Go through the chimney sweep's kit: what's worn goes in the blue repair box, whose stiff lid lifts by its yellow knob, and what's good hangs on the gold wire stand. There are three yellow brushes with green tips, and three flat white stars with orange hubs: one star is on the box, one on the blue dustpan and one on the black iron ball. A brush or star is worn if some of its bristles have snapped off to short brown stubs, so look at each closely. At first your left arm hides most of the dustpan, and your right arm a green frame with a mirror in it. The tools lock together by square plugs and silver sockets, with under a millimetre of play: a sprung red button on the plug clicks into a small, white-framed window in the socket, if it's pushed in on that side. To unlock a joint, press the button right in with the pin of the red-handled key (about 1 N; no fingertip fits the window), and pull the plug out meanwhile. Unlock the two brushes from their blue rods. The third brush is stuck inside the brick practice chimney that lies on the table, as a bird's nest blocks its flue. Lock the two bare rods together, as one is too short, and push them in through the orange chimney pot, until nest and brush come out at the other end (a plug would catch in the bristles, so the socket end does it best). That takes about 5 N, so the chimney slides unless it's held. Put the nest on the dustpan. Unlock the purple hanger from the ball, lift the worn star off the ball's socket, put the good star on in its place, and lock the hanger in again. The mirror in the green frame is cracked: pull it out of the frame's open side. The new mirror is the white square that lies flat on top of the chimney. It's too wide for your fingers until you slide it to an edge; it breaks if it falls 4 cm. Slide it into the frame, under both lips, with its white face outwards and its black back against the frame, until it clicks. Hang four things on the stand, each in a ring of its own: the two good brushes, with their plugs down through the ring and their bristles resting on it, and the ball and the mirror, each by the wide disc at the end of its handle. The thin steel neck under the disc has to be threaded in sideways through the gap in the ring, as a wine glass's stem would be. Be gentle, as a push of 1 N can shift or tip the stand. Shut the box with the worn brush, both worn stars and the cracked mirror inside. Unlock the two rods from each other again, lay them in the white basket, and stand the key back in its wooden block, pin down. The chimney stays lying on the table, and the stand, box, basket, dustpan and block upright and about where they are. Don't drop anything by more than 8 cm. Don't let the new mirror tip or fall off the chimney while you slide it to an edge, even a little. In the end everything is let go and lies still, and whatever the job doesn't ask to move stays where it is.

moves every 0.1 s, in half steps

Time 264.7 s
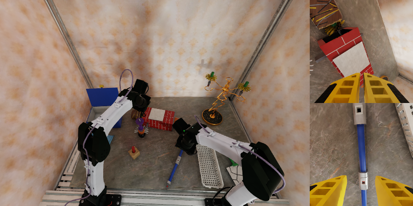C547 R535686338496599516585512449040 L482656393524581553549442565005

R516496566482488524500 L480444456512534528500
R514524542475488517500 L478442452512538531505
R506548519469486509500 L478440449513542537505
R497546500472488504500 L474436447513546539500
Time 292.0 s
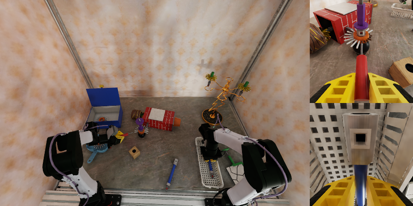C547 R572700324513598486599486494014 L445687357585538535539498408015

hold
hold
hold
R500500500500500500514
R500500500500500500510
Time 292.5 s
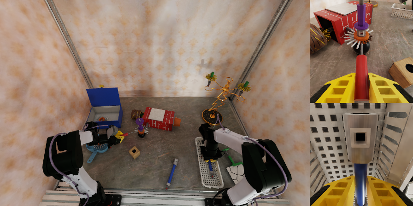C547 R572700324513598486599486494020 L445687357585538536539498408015

R500500500502500501507
hold
hold
hold
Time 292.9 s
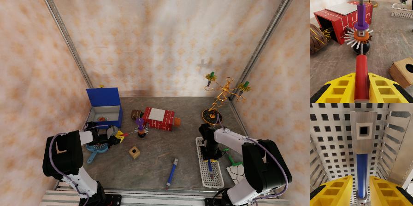C547 R572700324513598486599486494023 L445687357585538536539498408015

hold
R493460510
R488416516
R464398516504504505500
R442402508509510509500
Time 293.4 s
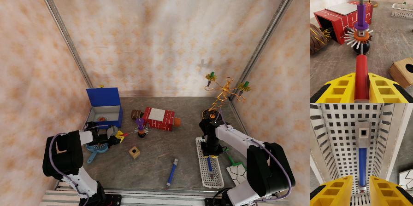C547 R570690327512599490599487493023 L445687357585538536539498408015

R423442481505516514506
R415474468504522518506
R412490471507526520500
R408496473511530523500
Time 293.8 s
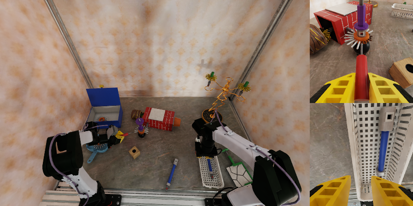C547 R558684322506600492599493487028 L445686357585538536539499408015

R405502478513530522500
R401502490517532525500
R398504497520532527508
R396502501522534528508
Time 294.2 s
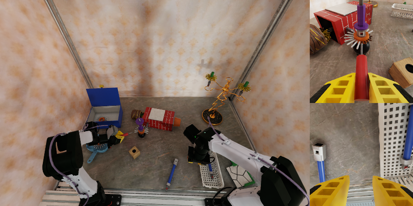C547 R545685315498600497597501477034 L445686357585538536539499408015

R394502502523532529500
R392500503523532529505
R396498506522532528505
R406496510520530527500
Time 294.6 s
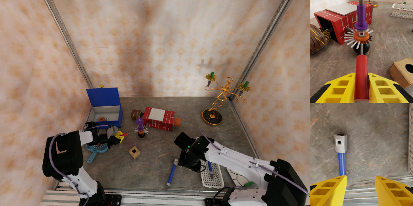C547 R532686311490599504594511467040 L445686357585538536539499408015

R418496514518526526500
R440496518516522519500
R452504522512516514500
R461512523510512507500
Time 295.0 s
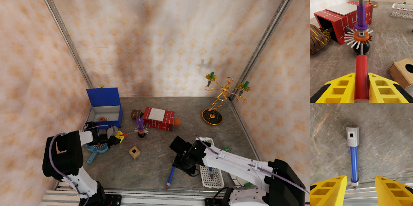C547 R526686309484598508590517459040 L445686357585538536539499408015

R466518522509510504500
R467524521507506500500
R470524520507506500500
R472524522507504500500
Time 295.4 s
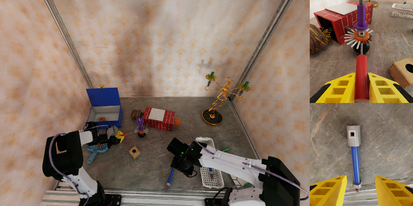C547 R524688309486599508589516457040 L445686357585538536539499408015

R472522522507504500500
R472520522507504500500
R475516521507504500500
R476510522508502503500
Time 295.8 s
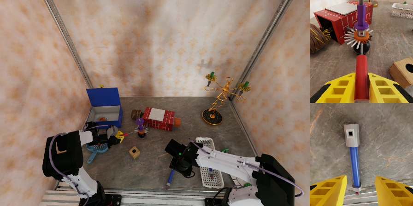C547 R523691309488599506589513456040 L445686357585538536539499408015

R476506522509502504500
R476504522509502504500
R476504522509500504500
R478504523509500504500
